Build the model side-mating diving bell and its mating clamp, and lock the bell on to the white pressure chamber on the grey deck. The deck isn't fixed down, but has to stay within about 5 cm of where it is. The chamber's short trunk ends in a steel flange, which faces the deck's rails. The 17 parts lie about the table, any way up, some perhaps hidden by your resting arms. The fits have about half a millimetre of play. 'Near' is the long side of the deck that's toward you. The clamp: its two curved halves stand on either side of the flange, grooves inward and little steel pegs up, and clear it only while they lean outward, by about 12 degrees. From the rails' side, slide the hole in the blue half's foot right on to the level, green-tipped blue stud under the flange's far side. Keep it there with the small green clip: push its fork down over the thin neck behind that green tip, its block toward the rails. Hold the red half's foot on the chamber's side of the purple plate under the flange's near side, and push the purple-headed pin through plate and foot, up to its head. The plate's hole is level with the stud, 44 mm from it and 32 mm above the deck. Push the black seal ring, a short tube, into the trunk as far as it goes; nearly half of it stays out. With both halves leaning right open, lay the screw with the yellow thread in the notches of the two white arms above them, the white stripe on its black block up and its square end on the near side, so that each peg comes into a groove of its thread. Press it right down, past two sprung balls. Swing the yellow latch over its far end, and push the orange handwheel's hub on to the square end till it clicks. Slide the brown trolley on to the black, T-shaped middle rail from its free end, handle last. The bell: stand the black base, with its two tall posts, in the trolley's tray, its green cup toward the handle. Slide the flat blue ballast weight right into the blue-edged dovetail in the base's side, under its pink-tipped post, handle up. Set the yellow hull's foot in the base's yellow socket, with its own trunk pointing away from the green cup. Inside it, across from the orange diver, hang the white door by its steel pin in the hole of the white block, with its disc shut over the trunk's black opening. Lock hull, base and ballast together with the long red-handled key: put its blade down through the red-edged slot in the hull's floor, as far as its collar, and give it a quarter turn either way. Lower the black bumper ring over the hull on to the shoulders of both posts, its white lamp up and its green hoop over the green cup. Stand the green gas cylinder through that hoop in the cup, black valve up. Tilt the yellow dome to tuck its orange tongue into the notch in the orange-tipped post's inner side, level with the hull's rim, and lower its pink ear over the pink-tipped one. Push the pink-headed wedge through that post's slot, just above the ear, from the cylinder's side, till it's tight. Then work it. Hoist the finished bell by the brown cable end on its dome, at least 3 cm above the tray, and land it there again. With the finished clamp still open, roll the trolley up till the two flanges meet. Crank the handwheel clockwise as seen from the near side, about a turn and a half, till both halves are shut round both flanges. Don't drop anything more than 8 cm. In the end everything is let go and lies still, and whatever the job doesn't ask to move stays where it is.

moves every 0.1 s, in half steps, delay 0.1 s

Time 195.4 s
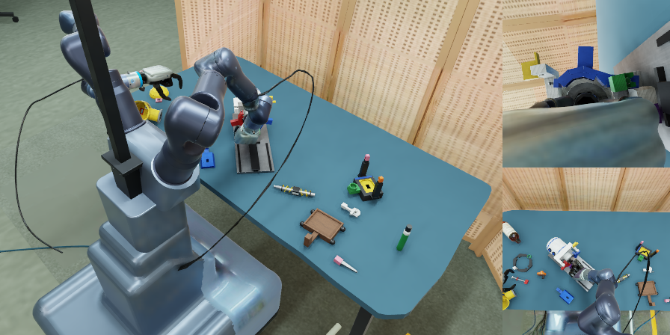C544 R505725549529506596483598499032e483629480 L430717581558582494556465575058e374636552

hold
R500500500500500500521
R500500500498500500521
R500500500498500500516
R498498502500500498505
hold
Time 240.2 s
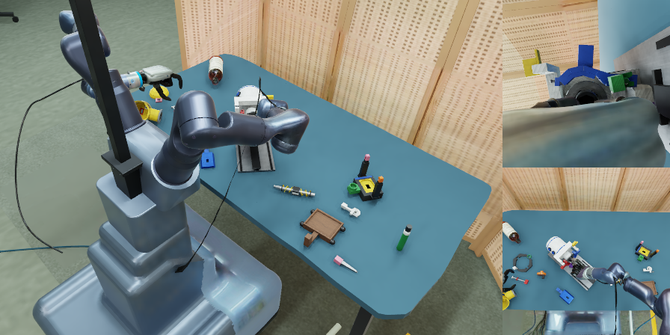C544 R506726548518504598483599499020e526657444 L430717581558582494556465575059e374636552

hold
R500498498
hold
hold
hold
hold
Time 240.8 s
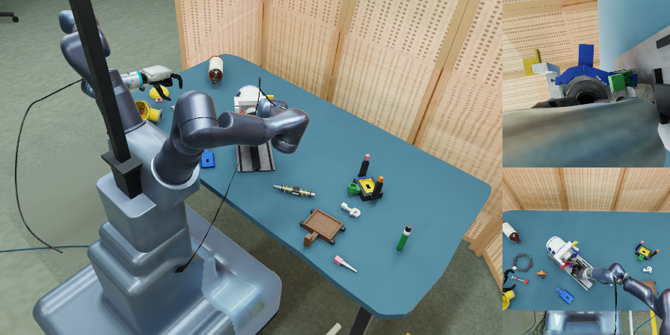C544 R506725548518504598483599499020e526656443 L430717581558582494556465575059e374636552

R503490475500500500517
R506484454500500500517
R520486456499494484509
R528486466498490468500
R530484476499488462500
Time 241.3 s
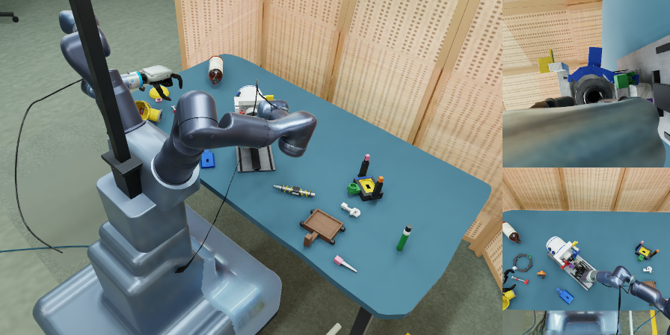C544 R507722541516503599489599499030e530654438 L430717581558582494556465575059e374636552

R527486481499486462500
R526486485499486462500
R526486487499486462500
R526484487499486462500
R526484487499486462500
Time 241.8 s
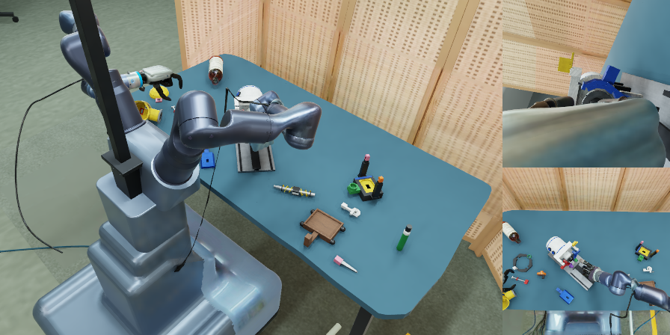C544 R515718536504500600526597499030e533647437 L430717581558582494556465575059e374636552

R526486487499486462500
R526486487499486462500
R526486485497486462500
R526486485499486462500
R527488483499486464500
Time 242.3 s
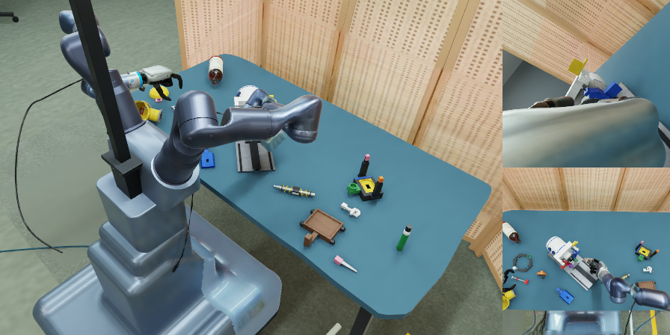C544 R520714532491502600556583503030e534643437 L430717581558582494556465575059e374636552

R529490480499486464500
R532490478499486464500
R530492476497486464500
R532494474497486464500
R531496472499484464500
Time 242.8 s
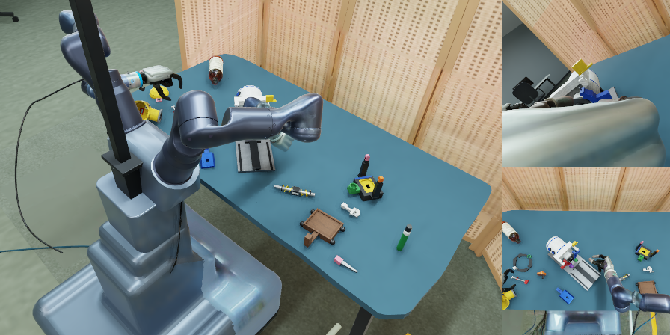C544 R526712527480507598576564511030e535641436 L430717581558582494556465575059e374636552

R533498467499484464500
R533498467497484464500
R534500465497482464500
R533502461498482466500
R535506457496482466500
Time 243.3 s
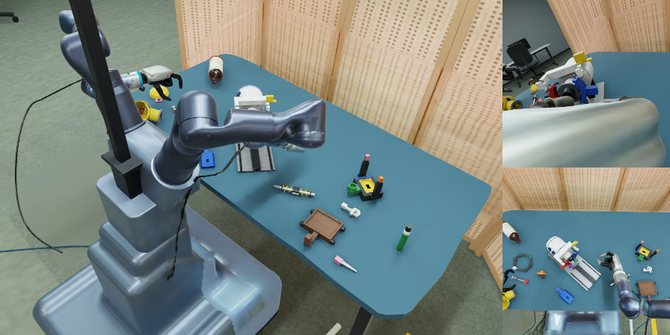C544 R534712519469517593590537524030e537641429 L430717581558582494556465575059e374636552

R534506455496480466500
R534508453496480468500
R536512451496480468500
R533514449496478468500
R533514449496476468500
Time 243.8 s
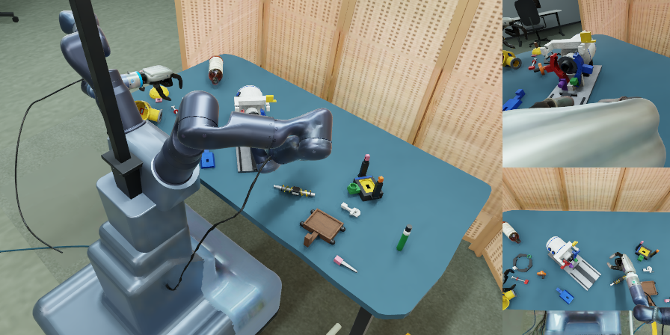C544 R543714506458532585591509541030e539640418 L430717581558582494556465575059e374636552

R529516450495474471500
R527518450493472473500
R523522451491470475500
R521524451491468475500
R516526454492468477500
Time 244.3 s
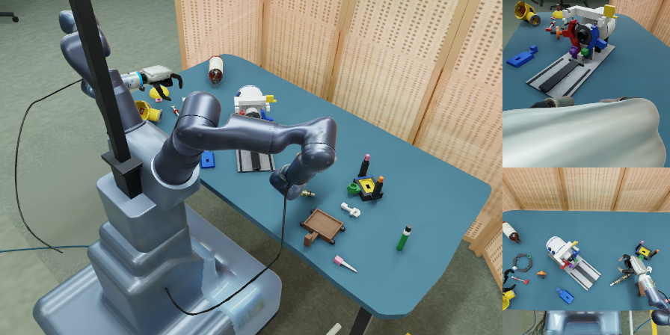C544 R549718495448545573579493561030e539638410 L430717581558582494556465575059e374636552

R512528455490466479500
R506530458488464482500
R505530460487464484500
R498530468487464486500
R495532472487462486500
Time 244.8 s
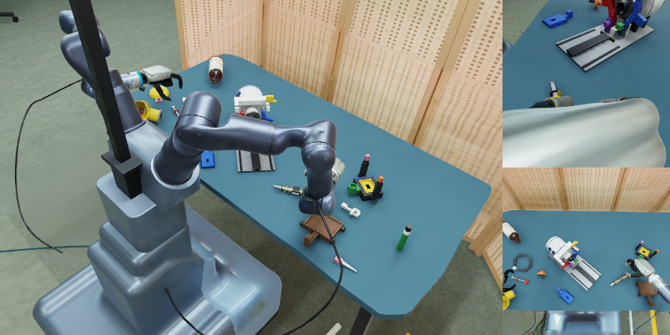C544 R552726483437561548554490584030e538639410 L430717581558582494556465575059e374636552

R493532473490462488500
R493532473490464488500
R491520485495478493500
R489518494497486494500
R489522494497486496500
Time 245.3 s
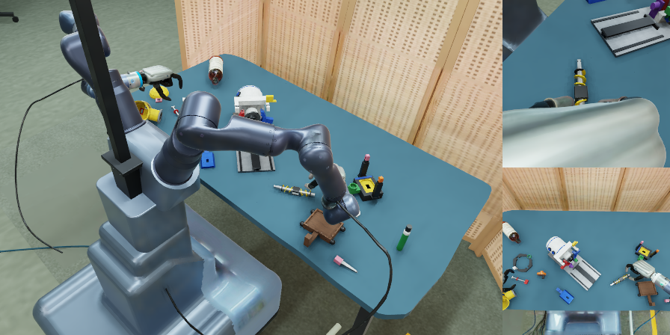C544 R552732478433569529533492594030e538643414 L430717581558582494556465575059e374636552

R489524494497488496500
R491516498497492496500
R492512499
R494510501
R493512503
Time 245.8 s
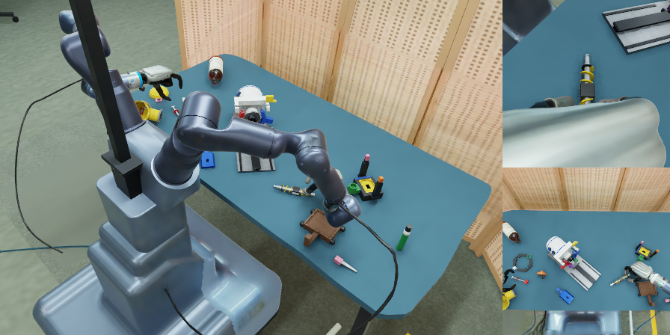C544 R549737477433571523526494596030e537648415 L430717581558582494556465575059e374636552

R494514503
R492516501
R494510501
R498504500
hold
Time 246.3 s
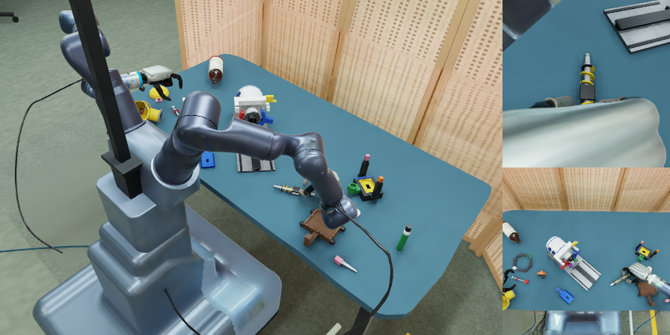C544 R548739478433571523526494596030e536650415 L430717581558582494556465575059e374636552

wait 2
R496506501
R493510503
R489512504
R491510504502502502500
R489510504
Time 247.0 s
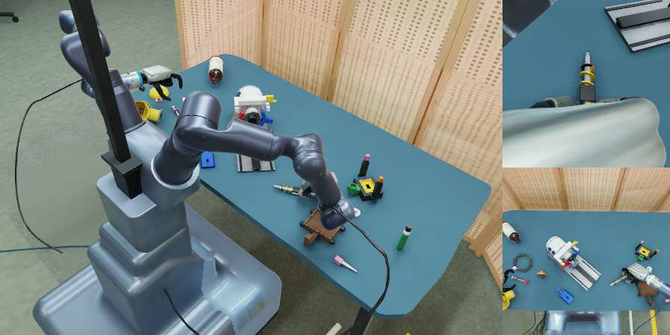C544 R547741478433571523526494596030e535651416 L430717581558582494556465575059e374636552

R491510504
R491508506
R494504503
R494504503
R494506503
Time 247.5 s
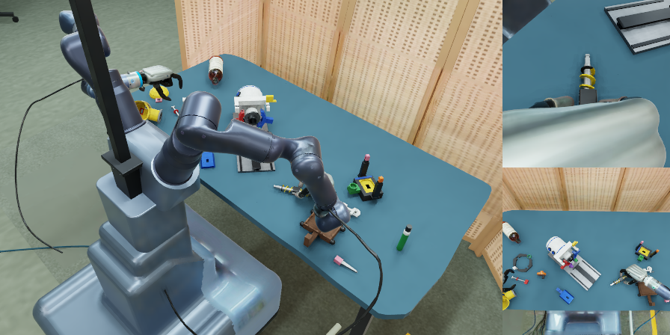C544 R545743479433570524527493596030e534653416 L430717581558582494556465575059e374636552

R494506503
R496504503
R496502503
R496502503
R494502503
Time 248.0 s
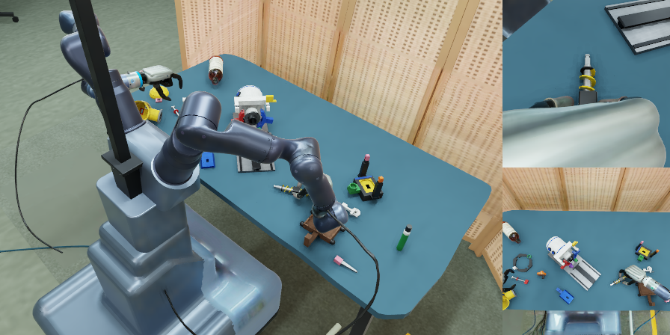C544 R544744479433570524527493596030e534654416 L430717581558582494556465575059e374636552

R494504503
R496502503
hold
hold
hold
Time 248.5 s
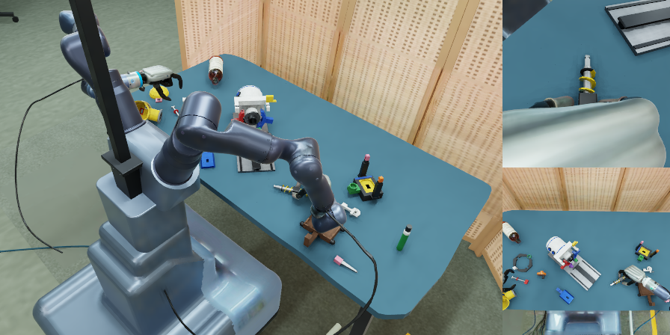C544 R543745480433570524527493596030e534654416 L430717581558582494556465575059e374636552

R500500500500500500467
R500500500500500500467
R500500500500500500482
R500500500500500500482
R500500500500500500482
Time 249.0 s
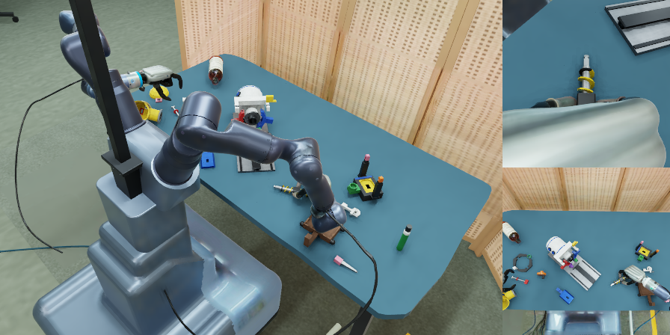C544 R543745480433570524527493596023e534654416 L430717581558582494556465575059e374636552

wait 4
L516490487506502499481
L532480474514506497481
L550470462517510495492
L554468460521512494500
L550470462519510492500
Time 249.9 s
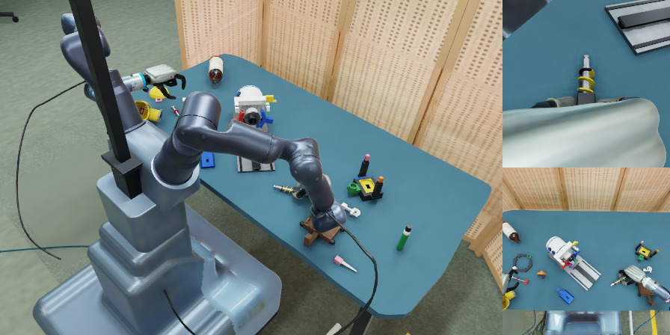C544 R543745480433570524527493596023e534654416 L437713576558582501560457568042e376638552

L550470462517510495500
L554466462519510494500
L554466462519510494500
L554468462519510494500
L556466461522510496500
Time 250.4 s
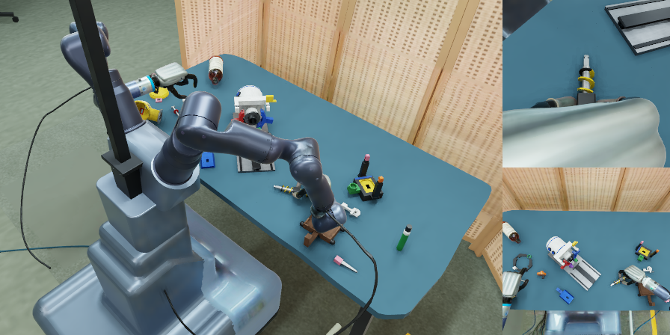C544 R543745480433570524527493596023e534654416 L450705566561579512564443551042e381645552

L554470463520510496500
L557468465520510496500
L559466467524510498500e518518497
L555468469520510496500e513516495
L553472470518508499500
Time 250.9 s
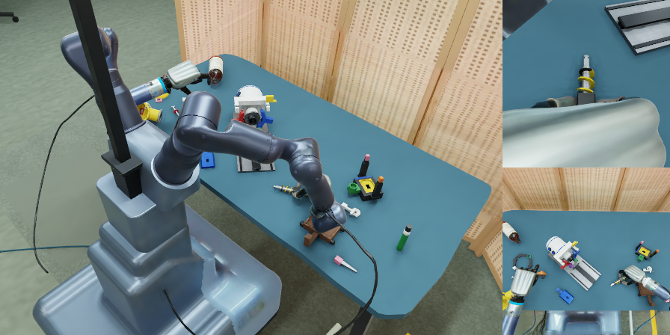C544 R543745480433570524527493596023e534654416 L463698558563575523567434534042e387649552

L560470471522508500500
L555472469520510498500
L556472473520510500500
L560470475525510502500
L555472478520510500500
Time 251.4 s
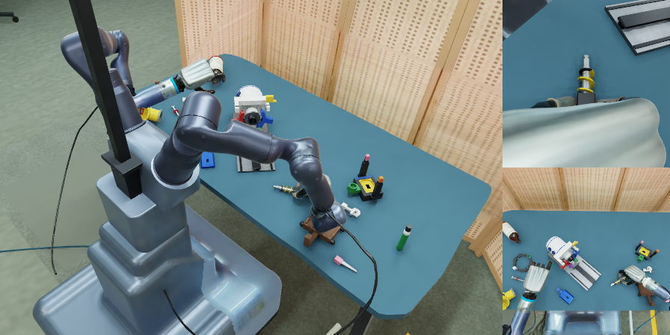C544 R543745480433570524527493596023e534654416 L477690552564569533569429514042e395651552

L554472482521510502500
L558470485525510503500
L552472486521508502500
L553472492521510504500
L560466495524512508500
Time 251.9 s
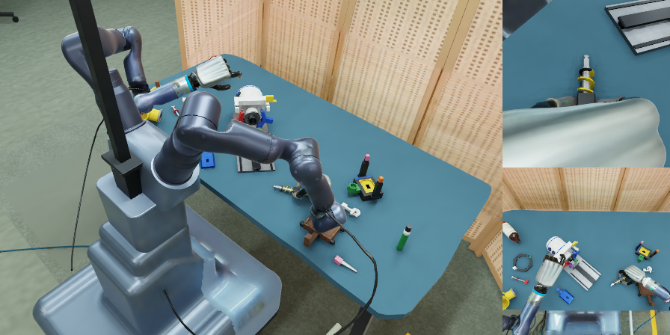C544 R543745480433570524527493596023e534654416 L490683548565563541571430494042e405648553

L550470497521510506500
L549472499519510505500
L549472503520510507500
L545470504520508507500
L527484501511504504500
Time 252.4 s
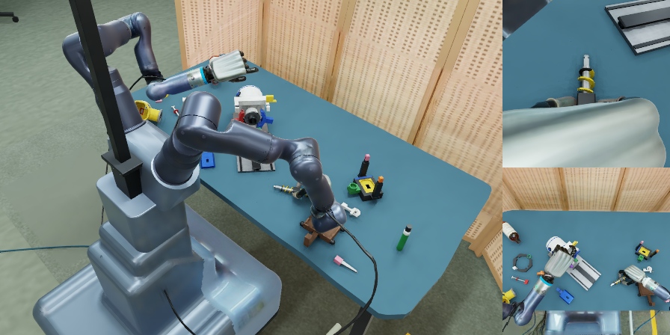C544 R543745480433570524527493596023e534654416 L503676547566559547574437475042e413637554

L529484503513506504500
L540478505518510507500
L533478504513508504500
L519488503509504502500
L513494502507502503500
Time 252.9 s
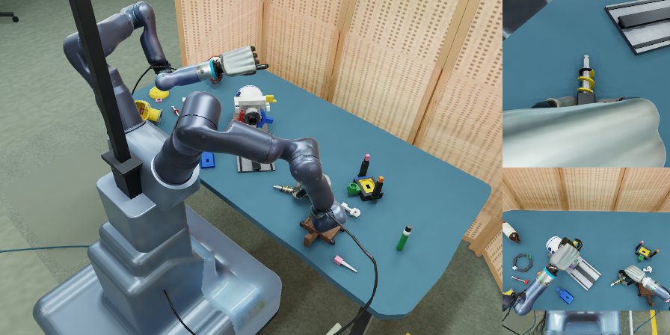C544 R543745480433570524527493596023e534654416 L511671548567556549574443464042e417630554

L513492502
L511494502504502501500
L507496503
hold
hold
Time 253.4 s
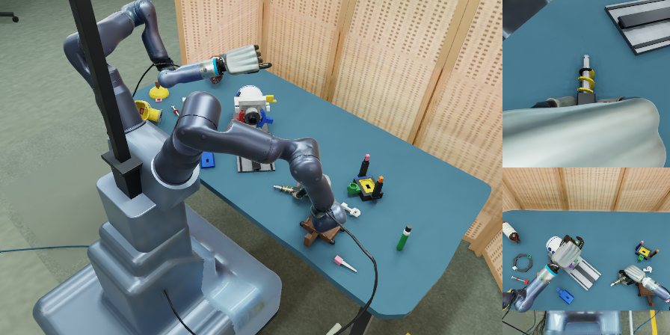C544 R543745480433570524527493596023e535653416 L513670548566555550574445462042e419628554

hold
R500476502
R500450502
R503428538511508506490
R500424567519516515490
R493424585524518520490
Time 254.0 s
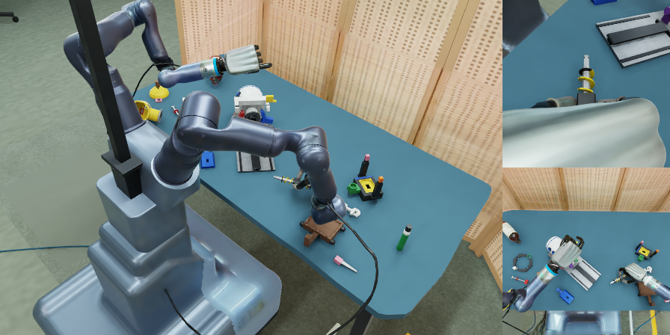C544 R542735484431566529531490595023e537646416 L513670548567555550574446461042e419627554

R496426588526520520490
R494428591524518522490
R492432591522516522490
R491446583516512519490
R491458571512508518490
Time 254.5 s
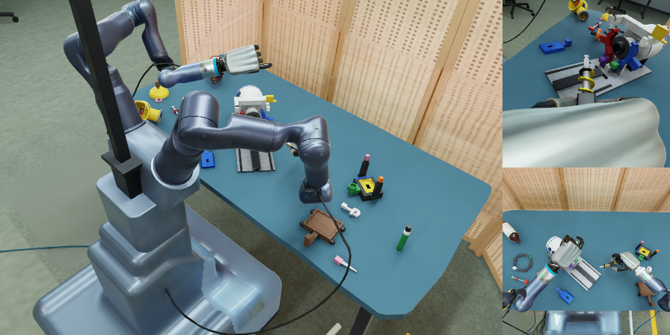C544 R541716508427543553550479584023e538643421 L513670548567555550574446461042e419627554

R494462564509508517490
R494476542506504511490
R492480544502502512490
R493478558501502516490
R491468571503502518490e496496531
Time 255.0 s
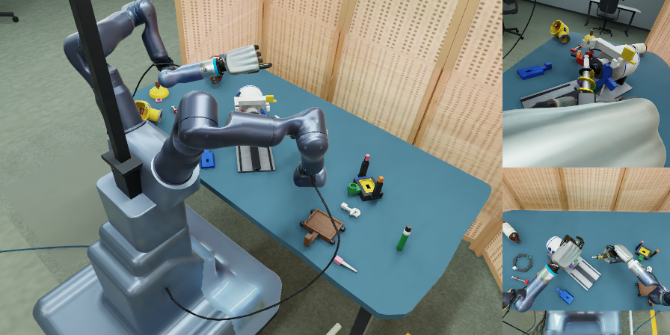C544 R540709522425530559556483581023e537643427 L513670548567555550574446461042e419627554

R494482544502500510490e497500517
R492480542500498512490
R486474556501498518490
R482464568503496518490
R488480543500496510490
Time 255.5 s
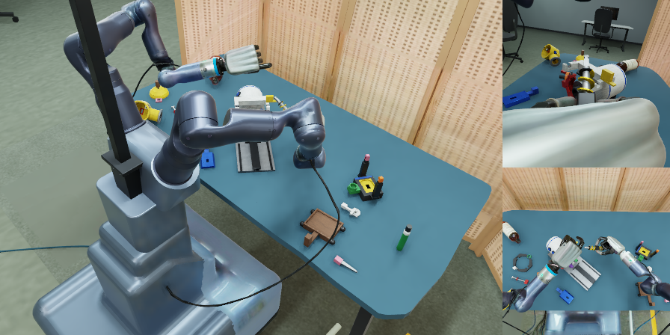C544 R538702535421517559558490581023e535641435 L513670548567555550574446461042e419627554

R478462547503492516490
R465440565507490529490
R451422566513484528490
R445420553515480526490
R452430539514482520490
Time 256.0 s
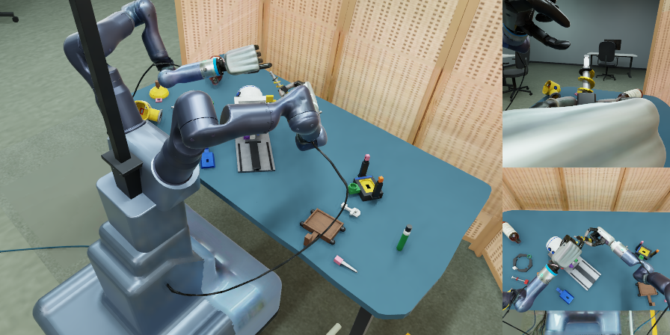C544 R530686549414492551552497586023e532640444 L513670548567555550574446461042e419627554

R457444530511486516490
R467460520508490513490
R475466517506490511490
R486482511503494506490
R491496504
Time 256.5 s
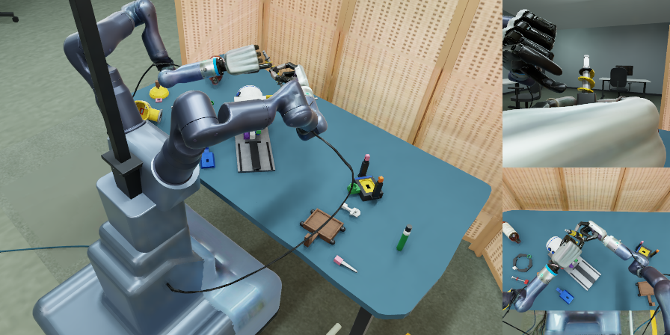C544 R523676554412479543545496589023e529641449 L513670548567555550574446461042e419627554

R496502501
hold
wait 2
L502502500
L512510508
L521516512
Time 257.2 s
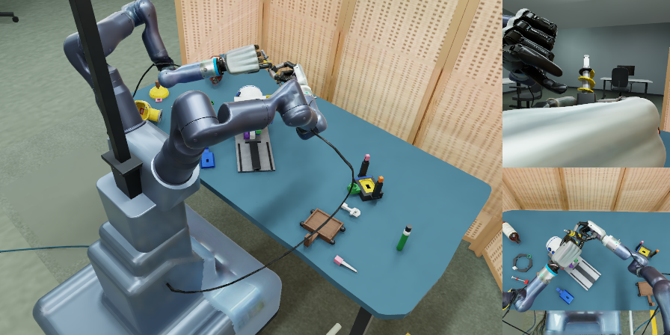C544 R523676554412479543544496590023e529641449 L514671549567555550574446461042e419628554

L516512509
L513510506500498500500
L514510508
L511508506
L509506506
